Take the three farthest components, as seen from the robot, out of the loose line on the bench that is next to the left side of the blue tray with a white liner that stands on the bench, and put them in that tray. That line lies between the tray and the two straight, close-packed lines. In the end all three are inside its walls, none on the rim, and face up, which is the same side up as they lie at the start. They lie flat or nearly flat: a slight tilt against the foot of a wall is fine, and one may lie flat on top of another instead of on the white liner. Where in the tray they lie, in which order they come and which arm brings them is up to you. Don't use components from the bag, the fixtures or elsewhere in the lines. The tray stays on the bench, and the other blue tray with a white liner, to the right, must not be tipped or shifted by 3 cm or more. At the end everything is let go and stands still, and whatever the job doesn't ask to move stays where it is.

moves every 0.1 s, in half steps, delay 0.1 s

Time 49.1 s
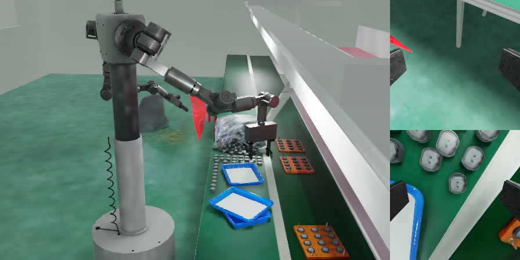C520 R586700706500600500592500540094e524616659 L479692905566565537549500413094e354645843 E500543

hold
hold
hold
hold
R500502500500500500460
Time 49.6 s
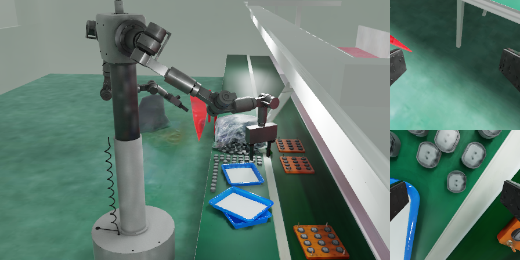C520 R586700706501600500591500541094e524616659 L479692905566565537549500413094e354645843 E500543

R500506500500500500460
R500508500500500500462
R500508500500500500477
R500506500500500500493
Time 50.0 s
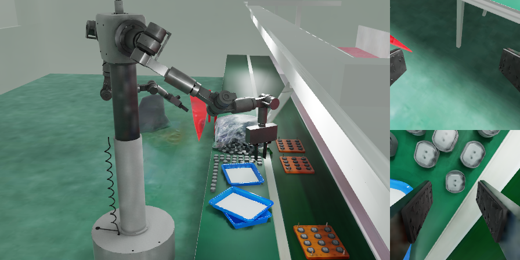C520 R587701706501600500591499541038e524616659 L479692905566565537549500413094e354645843 E500543

R500506500
R500508500
R500506500
hold
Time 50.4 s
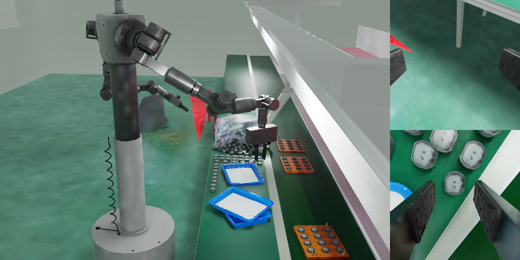C520 R587702706501600500591499541037e524616660 L479692905566565537549500413094e354645843 E500543

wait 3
R499510502
R498520504499500502500
R498524504
R499526502
